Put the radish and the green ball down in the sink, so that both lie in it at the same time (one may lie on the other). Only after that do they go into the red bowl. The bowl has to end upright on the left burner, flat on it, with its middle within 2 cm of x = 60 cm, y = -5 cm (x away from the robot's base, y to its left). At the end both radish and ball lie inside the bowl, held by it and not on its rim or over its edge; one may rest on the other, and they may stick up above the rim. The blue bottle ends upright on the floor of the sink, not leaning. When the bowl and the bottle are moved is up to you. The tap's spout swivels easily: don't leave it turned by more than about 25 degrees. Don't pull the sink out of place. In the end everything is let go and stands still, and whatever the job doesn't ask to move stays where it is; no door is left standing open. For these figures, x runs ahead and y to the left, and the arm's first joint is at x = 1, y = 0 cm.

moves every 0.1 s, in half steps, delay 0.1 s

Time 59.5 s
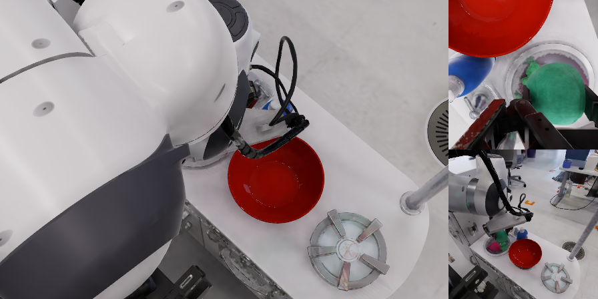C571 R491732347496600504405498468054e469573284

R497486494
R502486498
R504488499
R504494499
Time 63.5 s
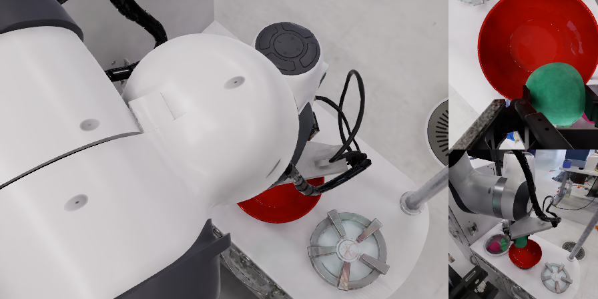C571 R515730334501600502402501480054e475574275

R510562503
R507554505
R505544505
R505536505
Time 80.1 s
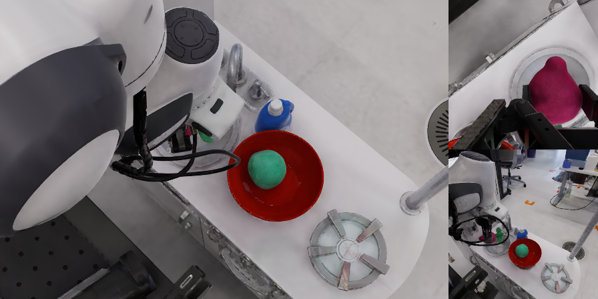C571 R475729346486598510481487597054e460566292

R500506502
R498506500
R500504500
hold
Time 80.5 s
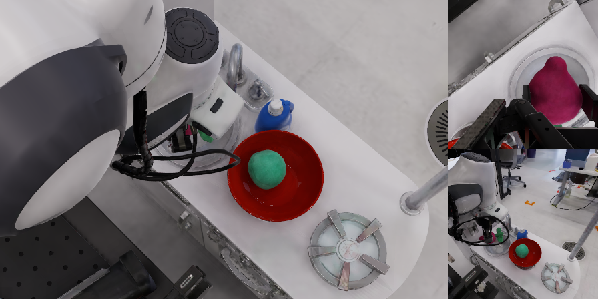C571 R475730346486598510481487597054e460567292

hold
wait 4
R523496476502490498490
R544492455502480498490
R544492453502482498490
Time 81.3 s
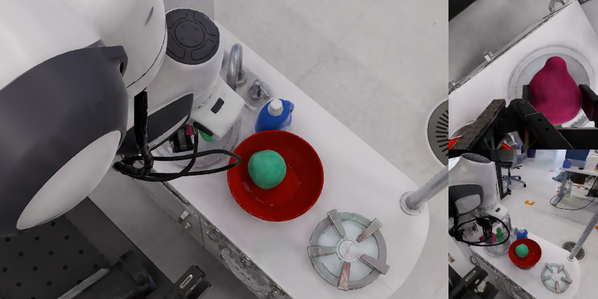C571 R476730346486599510479487597054e461567292

R554488442502478498490
R557486435502472500490
R560482426504468499490
R540482442502476500490
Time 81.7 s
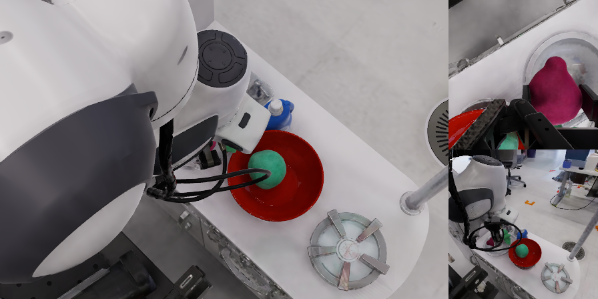C571 R485730339488599510468486594054e465567287

R543482447502474502490
R546480455502470502490
R556480455502466502490
R543480465501474504490
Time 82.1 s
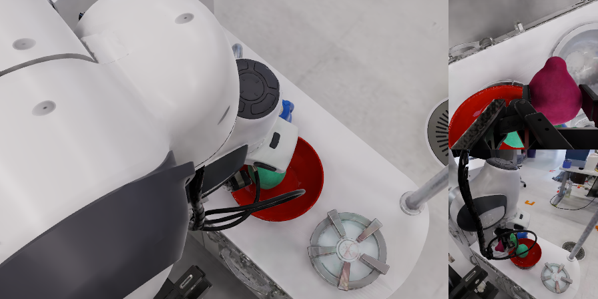C571 R494730331488599511456485589054e470567280

R554482470500474502490
R563486475500472502490
R575488475502468502490
R558492481502476502490
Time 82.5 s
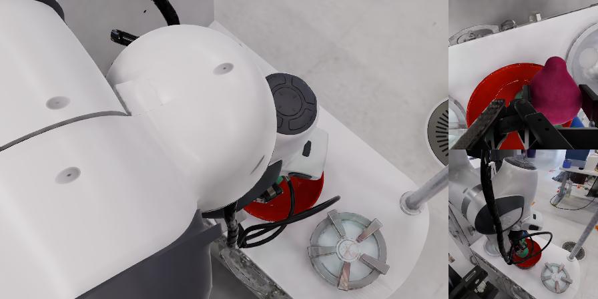C571 R504729326488599510445485582054e474568274

R564504481502474502490
R562514483502474502490
R560520485502474502490
R549520491502480502490
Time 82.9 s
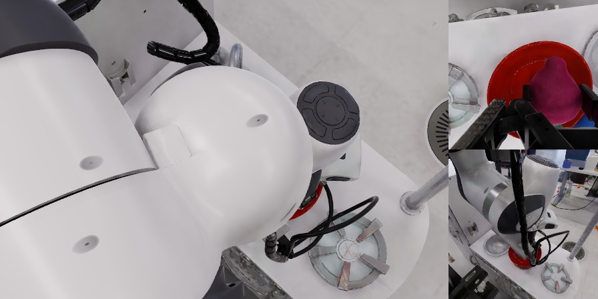C571 R514728323488599510435485574054e477569269

R532530495500488502490
R516536500500492502490
R505538503499494504490
R503534504
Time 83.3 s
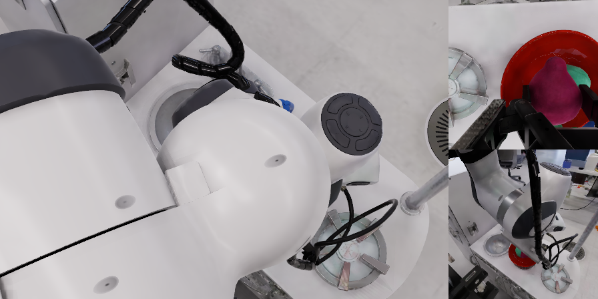C571 R519731321488599510431484570054e479574267

R502528502
R504524501
R504522499
R502520500
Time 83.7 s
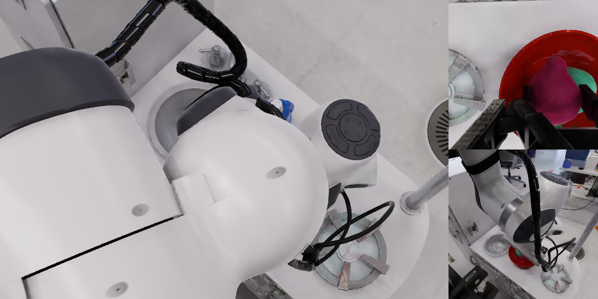C571 R519736322487599510430484570054e479579267

R502522500
R502518500
R500514500
R500508500
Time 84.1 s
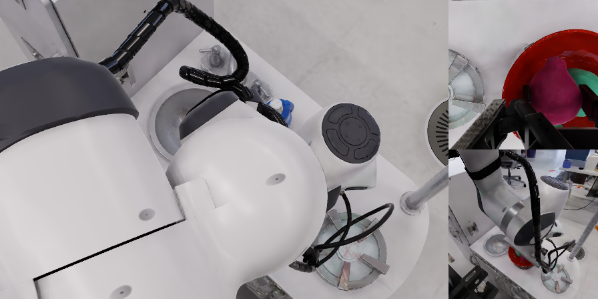C571 R520738322487599510430484570054e479581267

R498504500498498500514
R498504500498498502512
R498502500498498502512
R498502500498500502506
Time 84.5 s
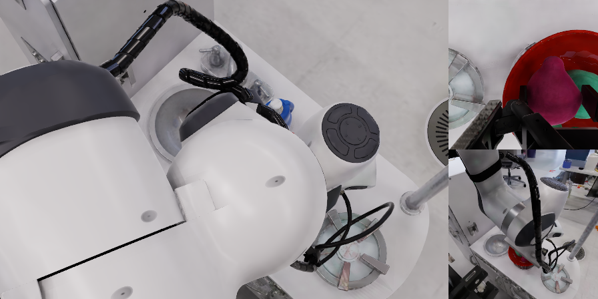C571 R520739322487599509429484569063e479582267

hold
hold
hold
hold
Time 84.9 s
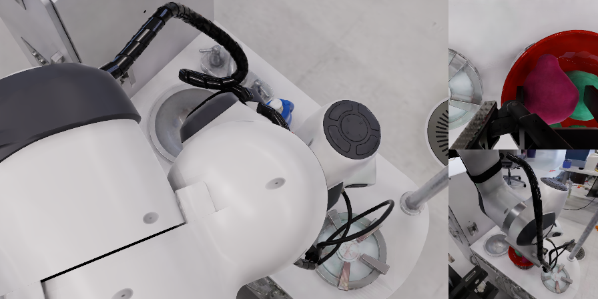C571 R519739322486599509429484569066e479583267

hold
hold
hold
hold
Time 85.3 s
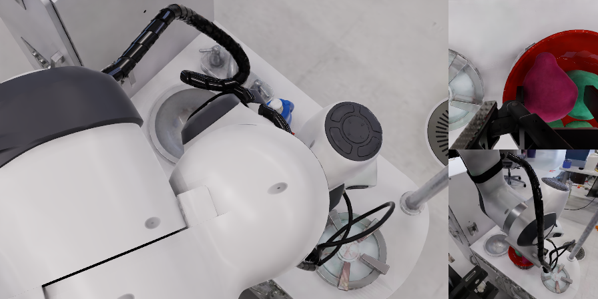C571 R520739322486599509430484569066e479583267

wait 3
R500464502
R503428504
R500400538495506493493
R496378567490510485493
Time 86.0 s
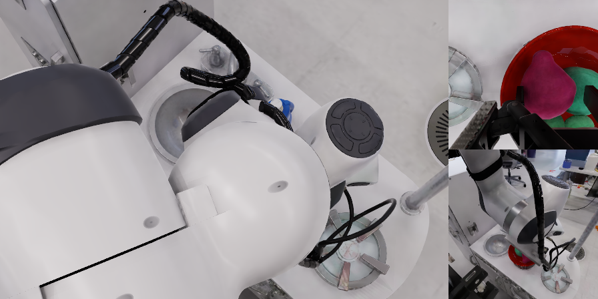C571 R520737324487599510430483570065e478581268

R487392587486510484487
R481414592481510483493
R484440581481510483494
R492462554484510484500
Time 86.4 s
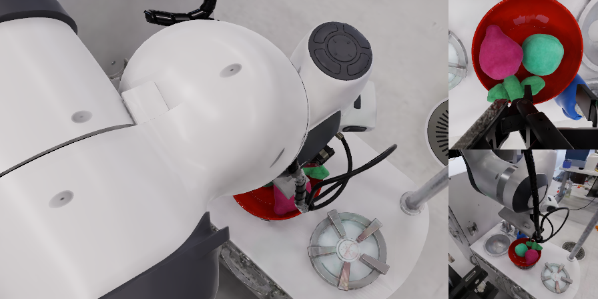C571 R519723338493600506433491574051e473572276

R504482540488508490500
R511494533493504493500
R517502530495504495500
R517508530
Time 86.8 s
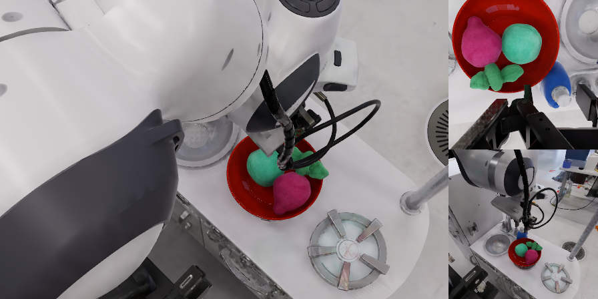C571 R517720346498600501435498576051e467570285

R513514530
R510514529
R510514527
R510512525
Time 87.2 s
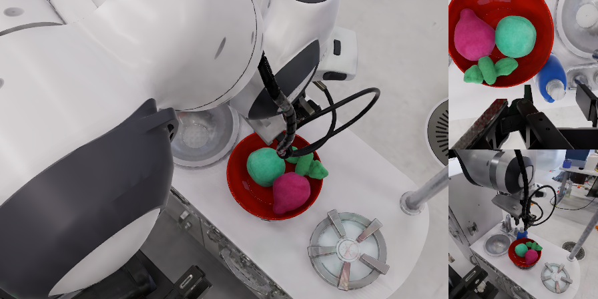C571 R517721350499600501435499576051e466572287

R510510525
R510508525
R509506521
R508506515
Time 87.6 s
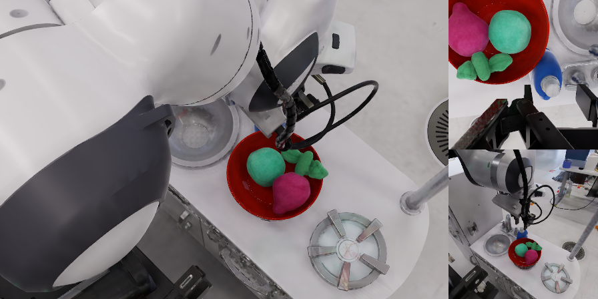C571 R517722353499600500435499576051e466575288

R509504509
R509504507
R509502505
R507502505
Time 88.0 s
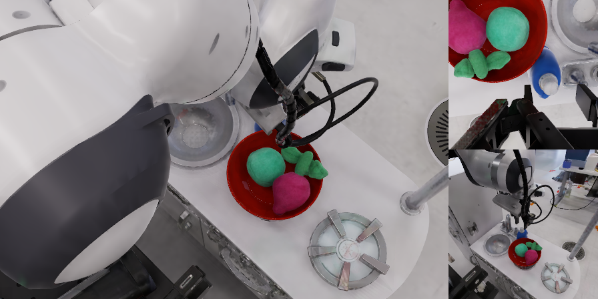C571 R517723354499600500435499576051e465576288

R505500505
R503500504
hold
hold
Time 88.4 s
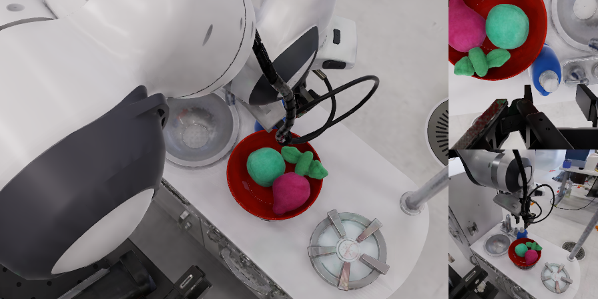C571 R518723354500600500436500577051e465576289

hold
hold
hold
hold
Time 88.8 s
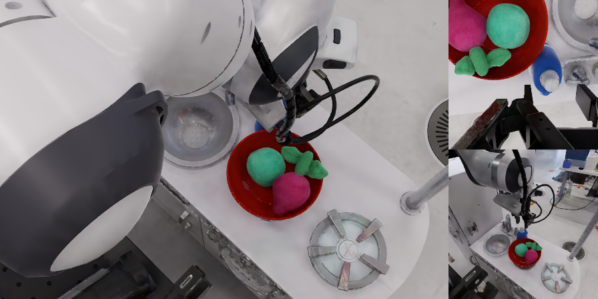C571 R518723354500600500436500577051e464576290

hold
hold
R500516502500504500500
R500532502500508500500
R501542504500508500500
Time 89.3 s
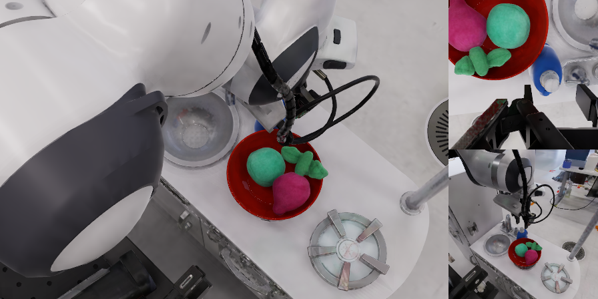C571 R518724354500600500436500577051e464577290

R501546504500506500500
R503546506
R505544505
R505530507
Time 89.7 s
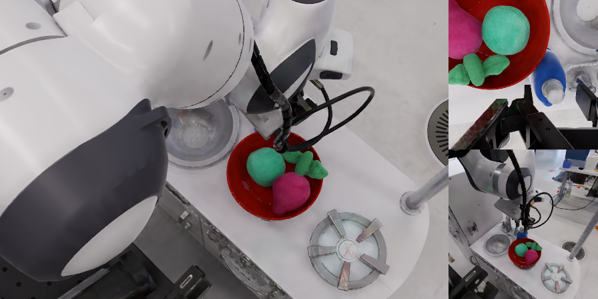C571 R518730354499600500437499578051e465582290

R505518507
R505506507
R503500508
R501498506
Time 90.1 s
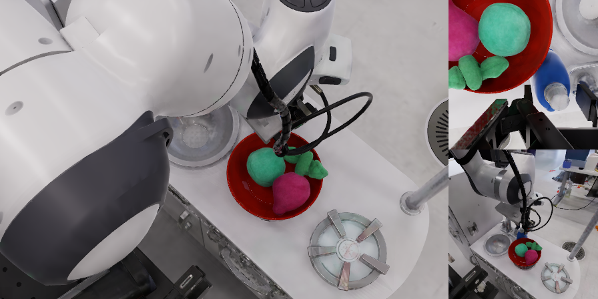C571 R518733354499600500437499578051e464586290

hold
hold
hold
R499502496500502498460
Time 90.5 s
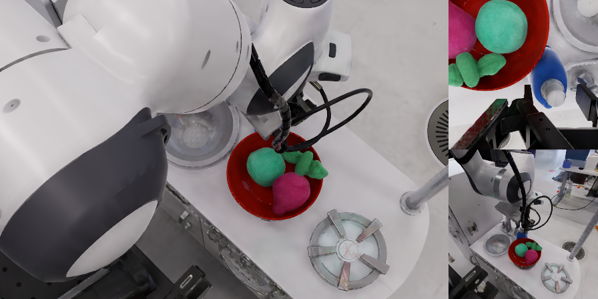C571 R518732355500600500438500578051e464586290

R502502498500502500460
R500500498500500500460
R500500500500500500463
R500500500500500500472
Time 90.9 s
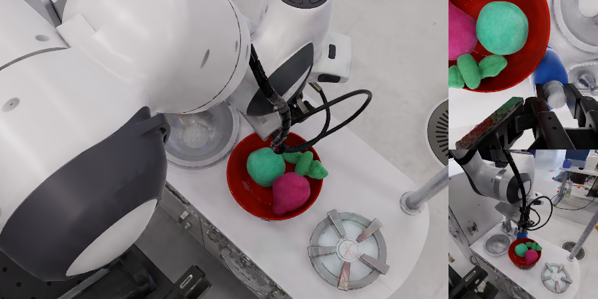C571 R518733355500600500439500579026e464586290

R500500500500500500476
R500500500500500500476
R500500500500500500476
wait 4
R505490505
R510480511
R512468512
R512456512
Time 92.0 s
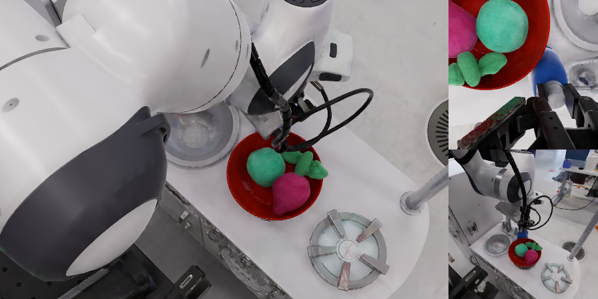C571 R519732355500600500439500579025e464586290

R505444507
R501434504
R494428499
R487424494
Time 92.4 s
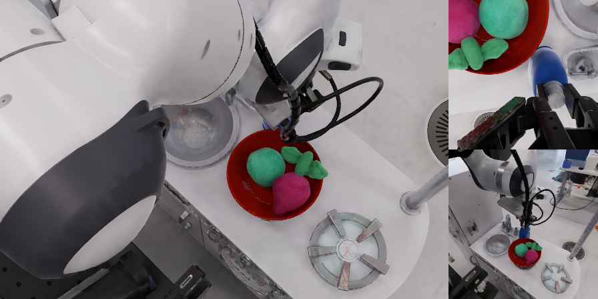C571 R522727357501600501439500579025e464584290

R480418491
R478412487
R478408485
R475404483
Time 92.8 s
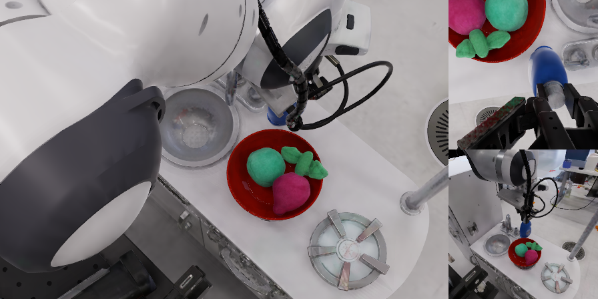C571 R523718358502600501439501579025e464577290

R475426483
R473448484
R473468484
R476480485
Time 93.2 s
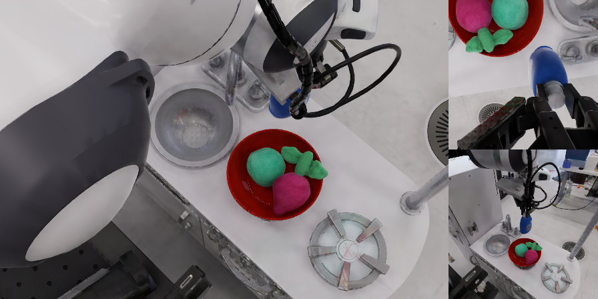C571 R523710358502600500439501579025e463569290

R478484487
R482486490
R489488494
R495492497
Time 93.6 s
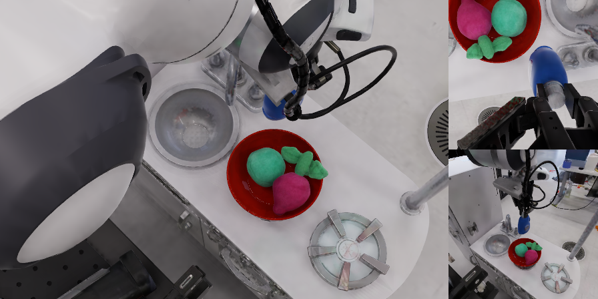C571 R520708357500600500439500579025e463566289

R498496498
hold
R500504502
R503504504
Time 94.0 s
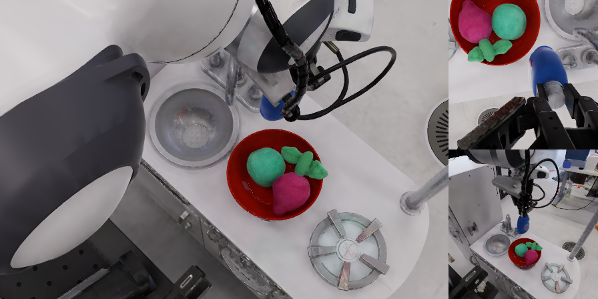C571 R520707356499600500439500579025e463564288

R505504503
R505504503
R505504503
R505504503
R505504503
R505504503
R505504503
R505504503
R505504503
R505504503
R502504502
R502504502
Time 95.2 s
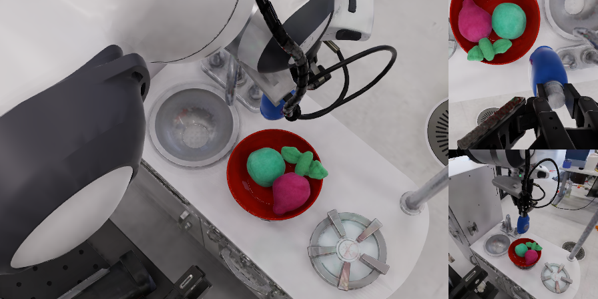C571 R520707356500600500439500579025e463564288

R502504502
hold
hold
hold
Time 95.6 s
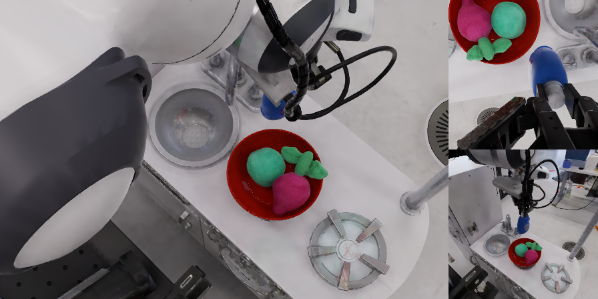C571 R520708356500600500439500579025e463565288

hold
hold
R482494474500494500490
R464490449500486500490
R459488441500486500490
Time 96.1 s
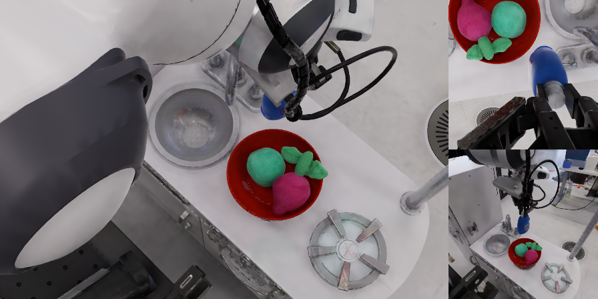C571 R520708356500600500437500578025e463565288

R447478425498482498490
R439466416498480498490
R430458407497476496490
R439458418498480498490
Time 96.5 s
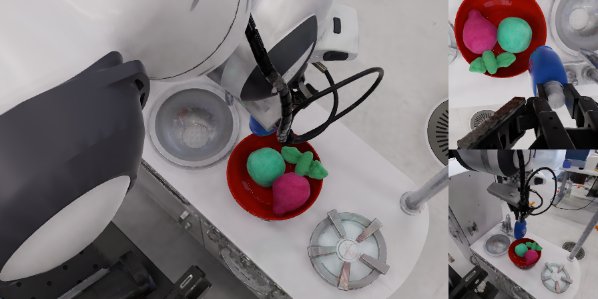C571 R514710349499600501432499573025e464560286

R426458434498480498490
R412462452498476498490
R395464463497474496490
R411468473497478496490
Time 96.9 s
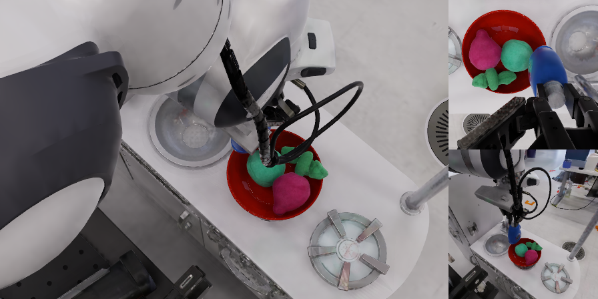C571 R506708342500600500425500566025e462553284

R412474493497482496490
R416480508497484496490
R414486521497484496490
R430486516497488496490
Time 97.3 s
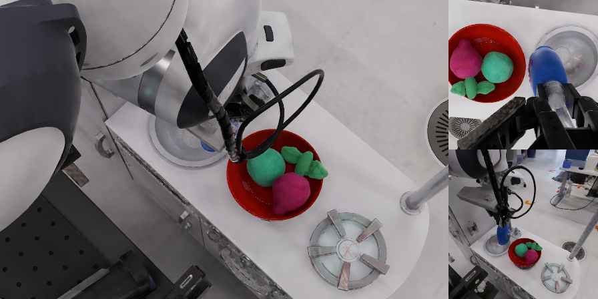C571 R493707343499600500419499558025e458550287

R441500525499494496490
R452514533
R454528545
R467530537
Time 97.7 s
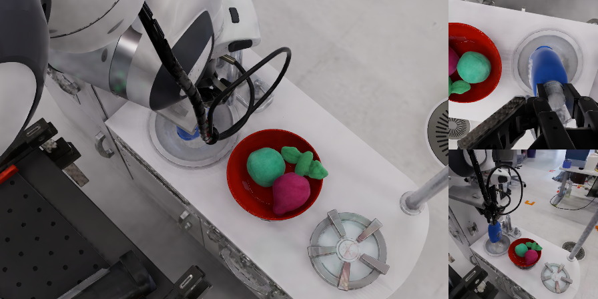C571 R483709349499600500416499554025e454551291

R483554533
R500574526
R509590523
R511578519
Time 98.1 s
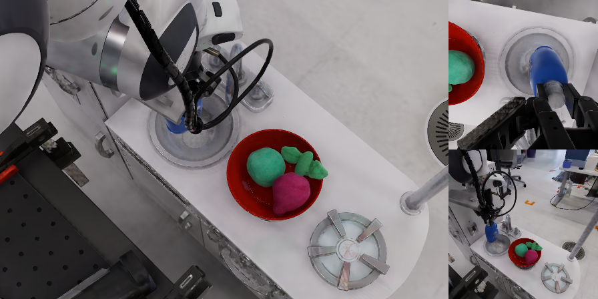C571 R480715353499600499416500554025e452556295

R513582516
R513576516
R513570516
R510560515
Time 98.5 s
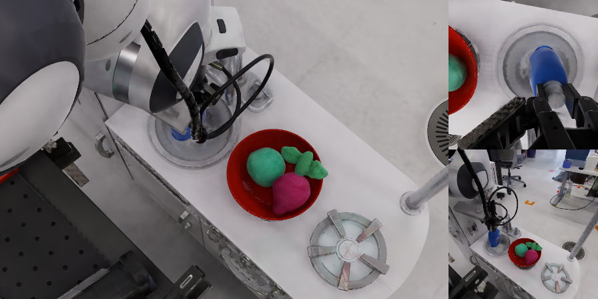C571 R481726354499600499416500554025e454567298

R508552513
R508542511
R507536509
R505528509
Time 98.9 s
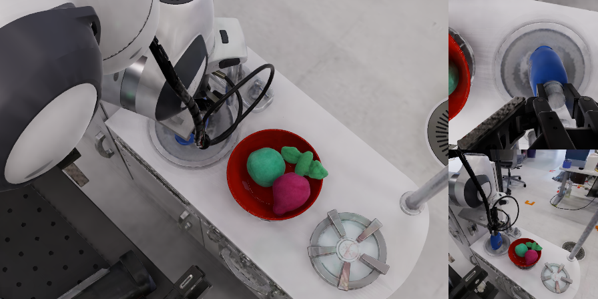C571 R482734355499600499416500555025e454574299

R505524507
R503522508
R503522506
R503522506
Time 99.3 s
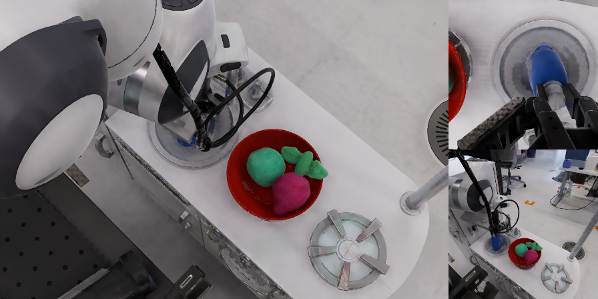C571 R482738356499600499416500555025e455578299

R503516504
R503510504
R503506504
hold
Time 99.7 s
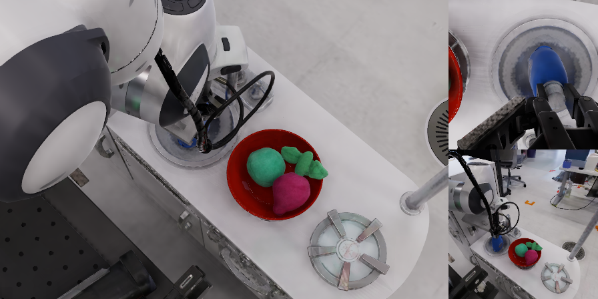C571 R483740356499600499416500555025e455580299

hold
hold
hold
hold
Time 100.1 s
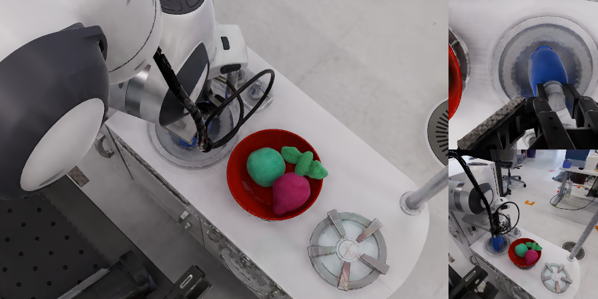C571 R483740357500600500416500554025e454581300

hold
hold
hold
hold
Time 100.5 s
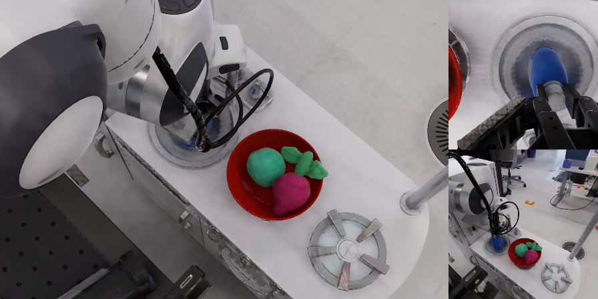C571 R483740357501600500416501555025e454581300

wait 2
R498506498
R500512498
R500514498
R500516500
R502520502
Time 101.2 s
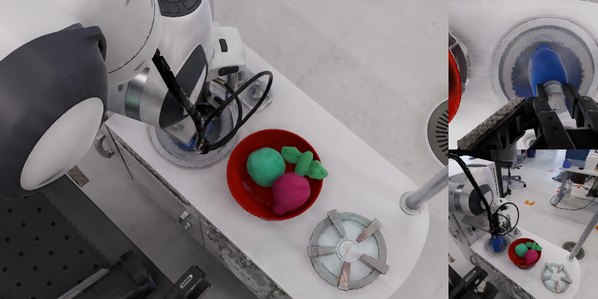C571 R483741356501600499416501555025e454582300

R503518504
R505518503
R505520503
R505516503
